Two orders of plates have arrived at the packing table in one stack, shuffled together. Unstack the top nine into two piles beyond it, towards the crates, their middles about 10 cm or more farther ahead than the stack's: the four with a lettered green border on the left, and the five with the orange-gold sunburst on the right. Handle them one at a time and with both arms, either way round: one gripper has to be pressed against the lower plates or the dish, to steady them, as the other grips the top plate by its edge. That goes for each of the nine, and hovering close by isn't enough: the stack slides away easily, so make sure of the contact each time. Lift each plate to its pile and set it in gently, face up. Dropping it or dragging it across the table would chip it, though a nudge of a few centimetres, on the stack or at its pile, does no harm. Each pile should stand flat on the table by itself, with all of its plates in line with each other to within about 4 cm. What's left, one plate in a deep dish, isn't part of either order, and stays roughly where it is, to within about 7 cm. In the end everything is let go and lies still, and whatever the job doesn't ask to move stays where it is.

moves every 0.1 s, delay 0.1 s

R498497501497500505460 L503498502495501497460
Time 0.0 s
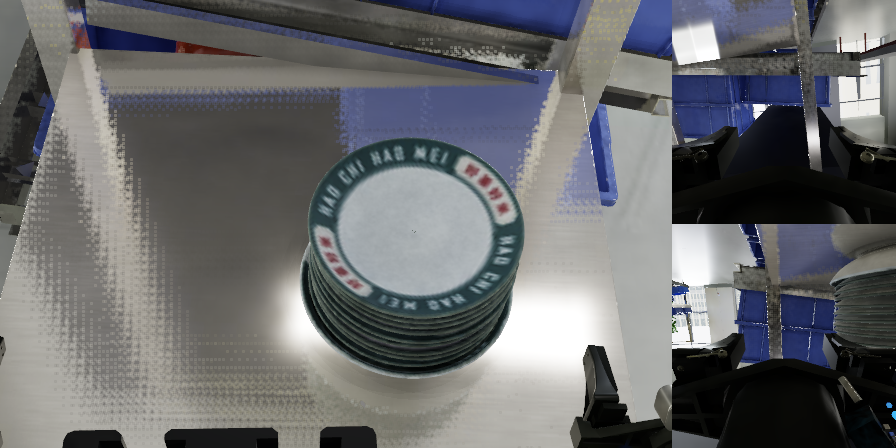C555 R571658334499525597400495501086 L426651328512508599402488513085

R495495503493500510460 L507496504490502493460
R493491505489500515460 L512491507485503489460
R490487507488501518460 L516479509485504486479
R488486509487501519462 L519473511486504485492
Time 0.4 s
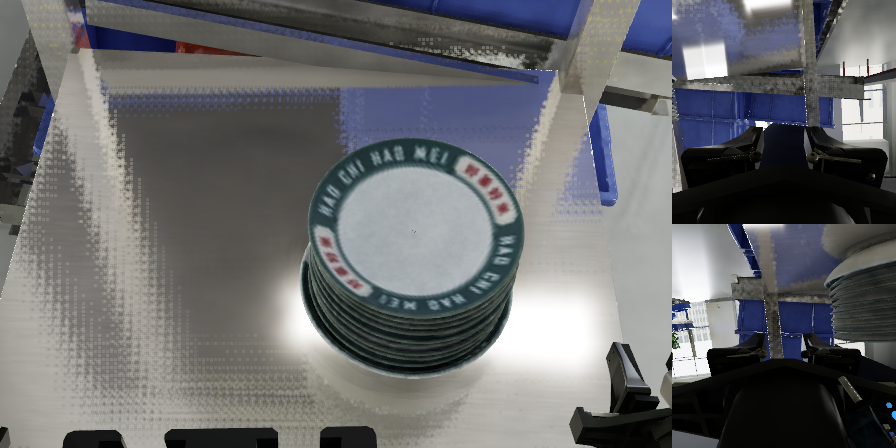C555 R569657335496534594401483502021 L428654329515525596401497516031

R487487509486501520479 L521474513485504485500
R484487510485501520500 L524475514484504485500
R483488511485501520500 L526476515484503484500
R481488512485500520500 L528477516483504484500
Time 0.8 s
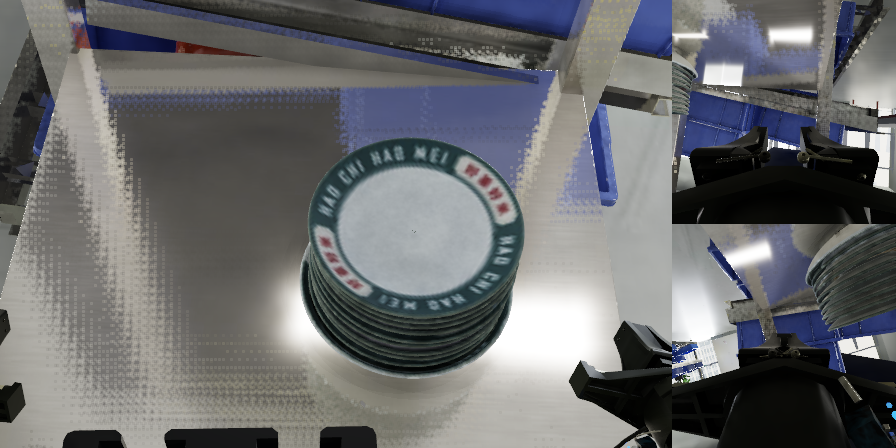C555 R565653338488546588407464506000 L434650333523543588403515518030

R479488513484500520500 L530478517483504485500
R477488513484500520500 L532479518483504485500
R476489513484500520500 L534480519484505485500
R474489514484499519500 L537482519483505485500
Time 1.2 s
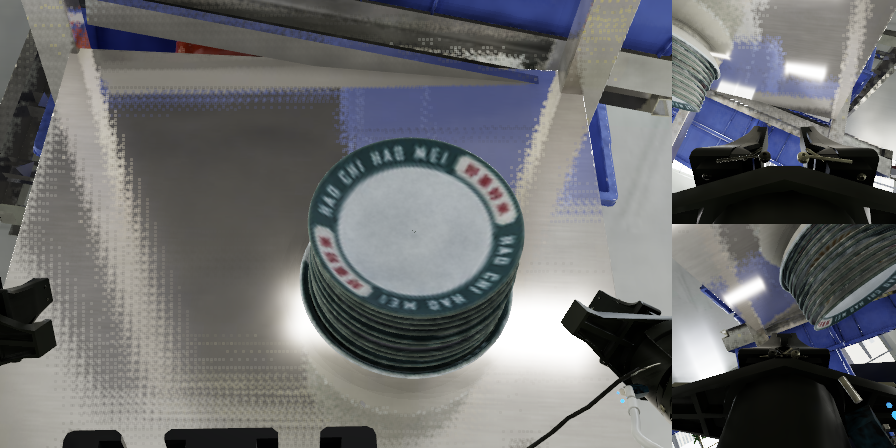C555 R559650342478557579416447514000 L443648338532557575407533515030

R473490514484499519500 L539483518483506485500
R471490514483499520500 L541484518483506485500
R469491514483499520500 L543484517483506485500
R467492514483498520500 L546485516482506485500
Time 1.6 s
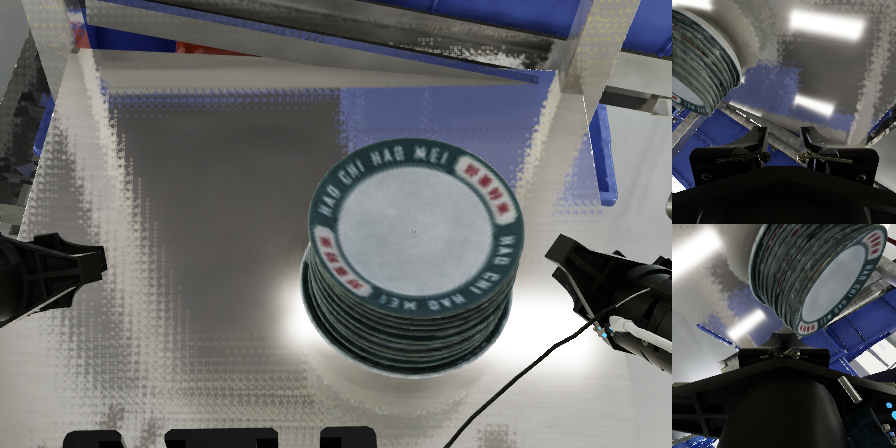C555 R551648348466564569427436524000 L453649346542569559412546509030

R466492514483498521500 L547485515482506484500
R465492513483497521500 L549486514481506483500
R464492512483497520500 L550486512481507483500
R466492510484496519500 L551486510481507483500
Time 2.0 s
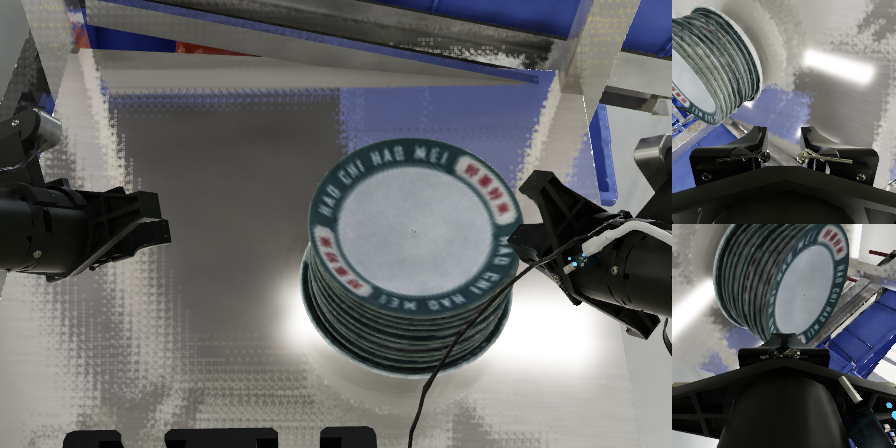C555 R542648354454568557440428536000 L465651354552574542418558500030

R469492507486496517500 L549485507483507483500
R475493501490496513500 L539481502488506486500
R482493496494497509500 L535479498490506487500
R487493492496497507500 L533477497491506487500
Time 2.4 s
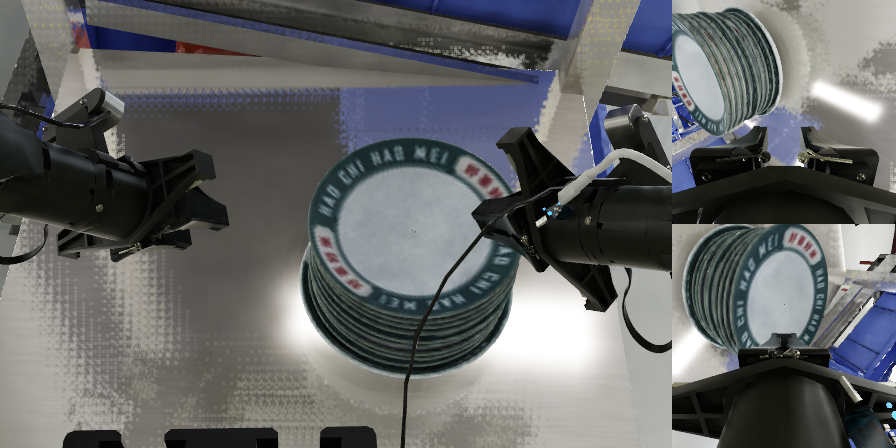C555 R536649358447568551448426544000 L474655359559575529423564491030

R489492491497497506500 L533476495491506487500
R490492491497497505500 L530474493492506487500
R491492491497497505500 L527472492494506488500
R490492491497496505500 L525470490495506488500
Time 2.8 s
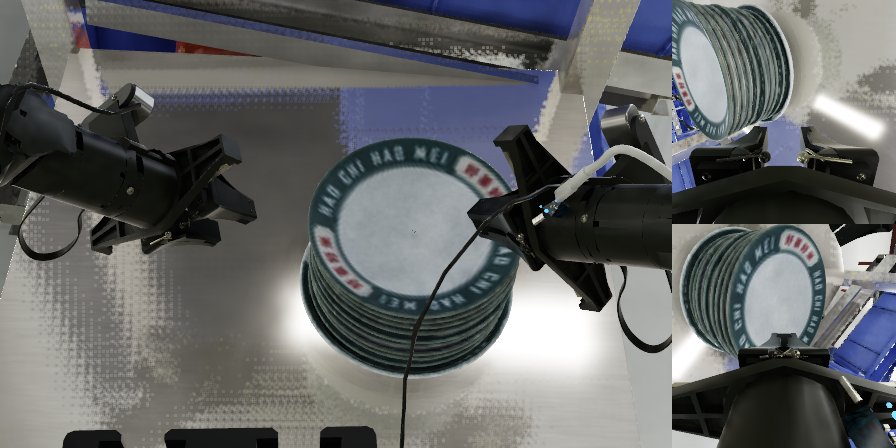C555 R536649358446567551449426544000 L480658362563574522427566486030

R490493491497496505500 L524469490496506489500
R490493491498496505500 L523469489496506489500
R491493491498496504500 L523468489496506489500
R491493491498496504500 L522467488496506489500
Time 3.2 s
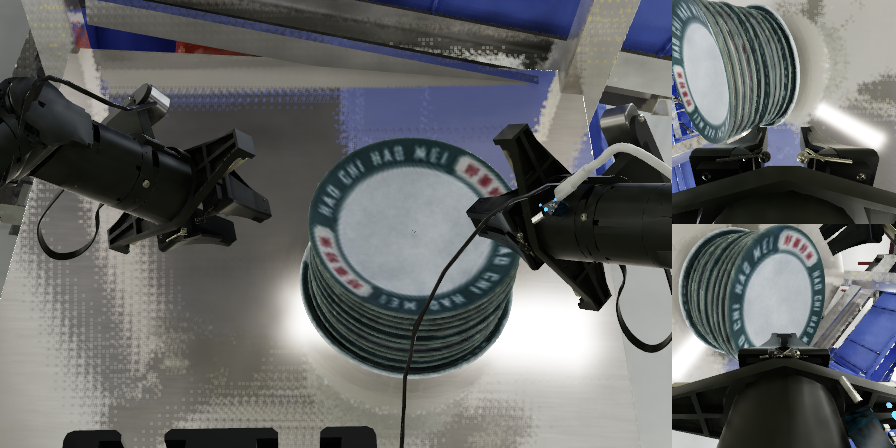C555 R535649359446567551450426545000 L482660364565574518428567483030

R491493491498496504500 L520466487498506489500
R491493491498496504500 L517464486499506490500
R491493491498496504500 L516464486500506490500
R491493491498496504500 L515463486500506491500
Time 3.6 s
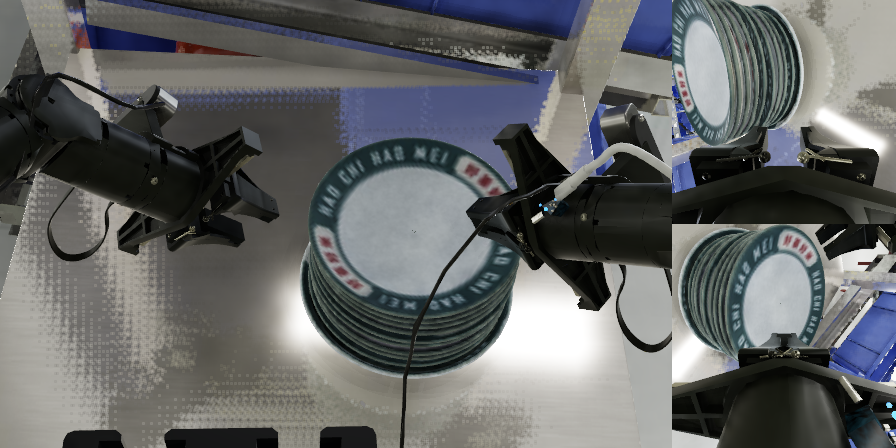C555 R535649359446567551450426545000 L483660364566573516429568482030

R491493491498496504500 L515463485500506491500
R493494492498497504500 L515463485500506491500
R495495494499498503500 L514464485500506491500
R497496496 L514464485500506491500
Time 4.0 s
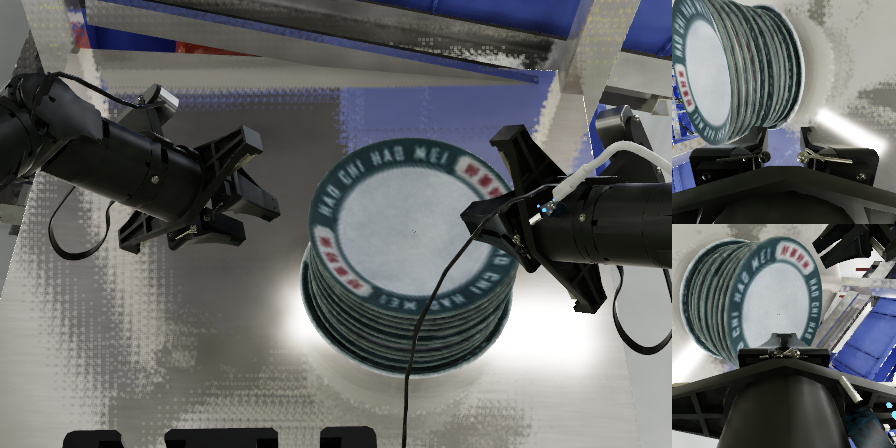C555 R534648357443567548451426545000 L484660364566573516429568482030

R498496497 L514464485500506491500
R498496497 L514464485500506491500
R498496497 L514464486500506491500
R498496497 L512469486500505492500
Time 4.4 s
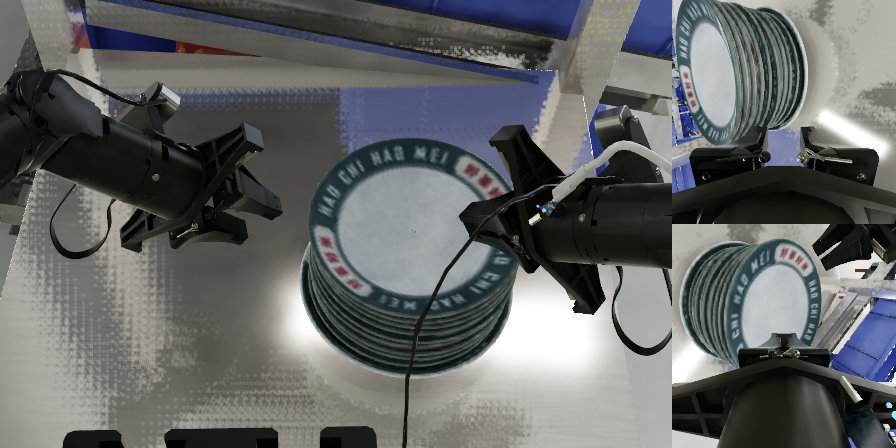C555 R534648357443567548451426545000 L485657364569571516431570483030

R498497498 L508478488500504495500
R499497498 L506484489499504496500
R499497498 L506485489499504496500
R499497498 L506485489499503496500
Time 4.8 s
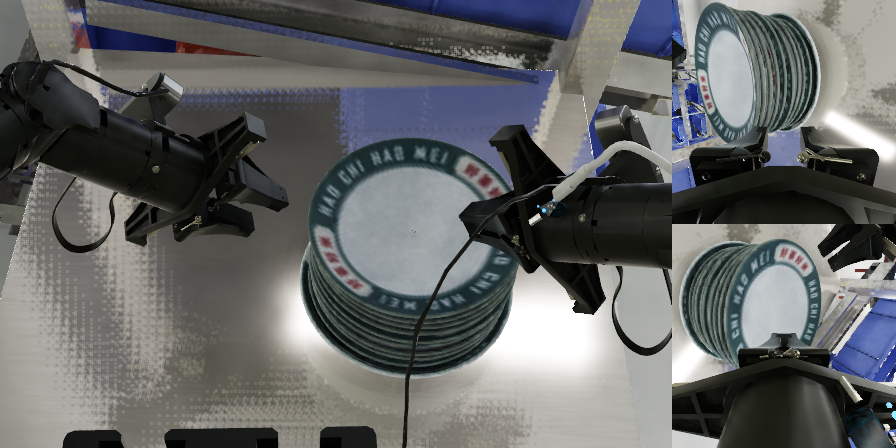C555 R534648357443567548451425545000 L486655363570570515432572484030

R498497497 L506485490499503496500
R498497497 L505486490499503496500
R498497497 L505486490499503497500
R499497498 L505486490499503497500
R499497498 L505486490499503497500
R499497498 L505486490499504497500
R498497498 L505486490500504497500
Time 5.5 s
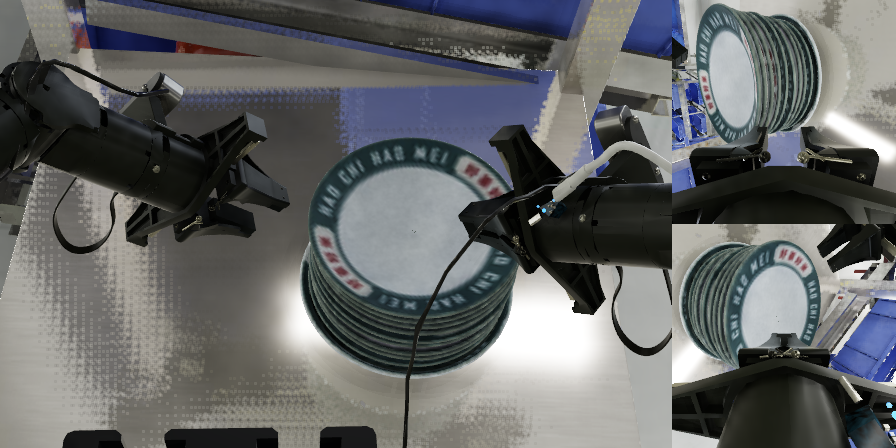C555 R533648357442567547451425545000 L486654363570569515433572483030

R498497498 L504489492500503497500
R499497498 L503491493500502497500
R499498498 L503492493499502498500
R499498499 L503492493499502498500
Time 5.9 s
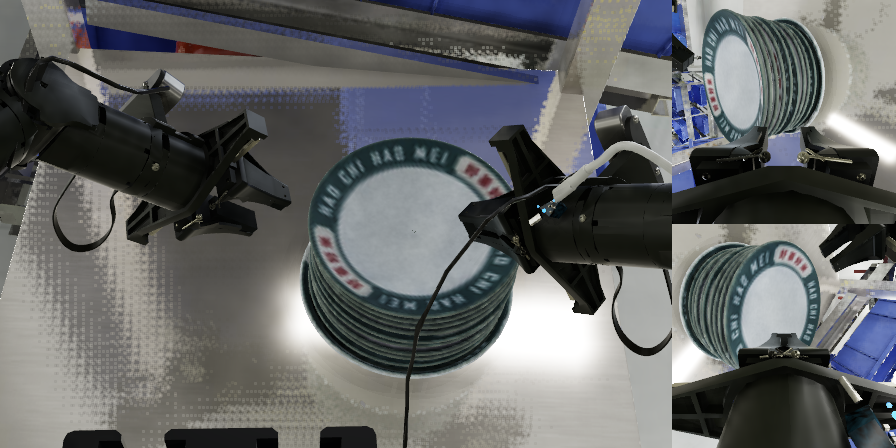C555 R533648357442566548451425545000 L486653363571569515433572484030

R499498499 L503493493499502498500
R499498499 L503493493499502498500
R499498499 L503493493499502498500
R499498499 L503493493499502498500
R500498499 L503493493499502498500
R500498499 L503493494499502498500
R499498499 L503494494
R499498498 L502496496
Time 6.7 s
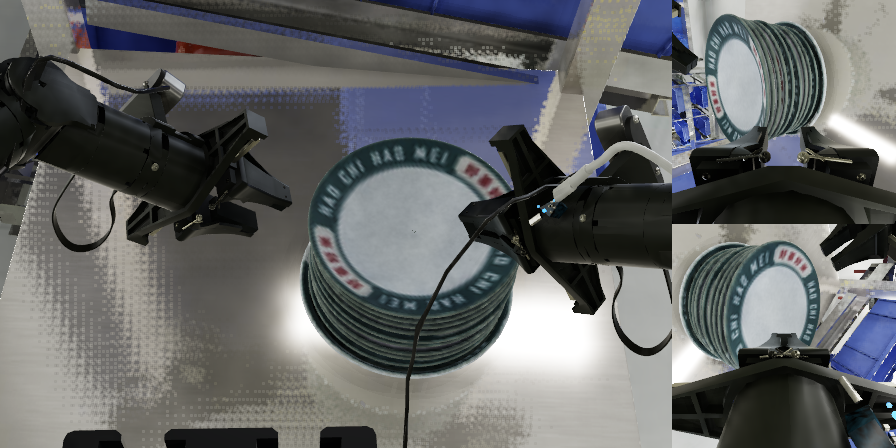C555 R533648357442566548451425545000 L487652362571569514433573485030

R499498498 L502496498
R499498498 L502497498
R499498498 L502497498
R499498498 L502497498
R499498498 L501497498
R499498498 L502497498
R499498498 L501497498
R499498498 L501497499
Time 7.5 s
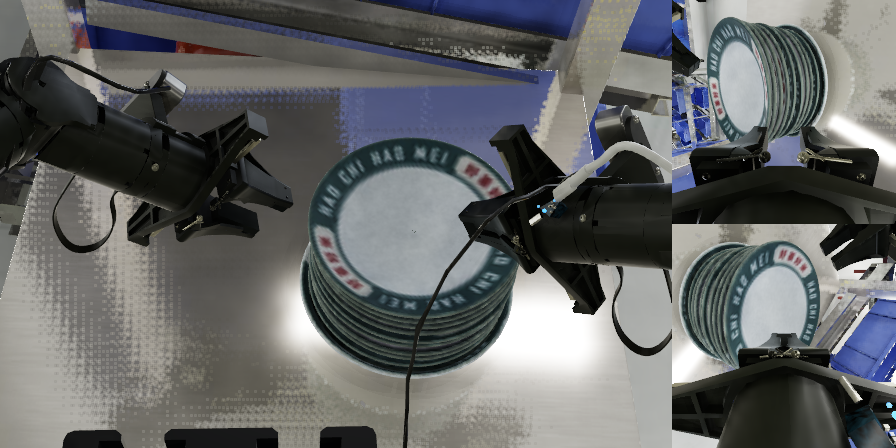C555 R533647356442566548451425545000 L487652361572568513433573485030

R499499499 L501497499
L501498499
L501497499
L501497499
L501497499
R505500496 L503498499
R511502493 L506498498
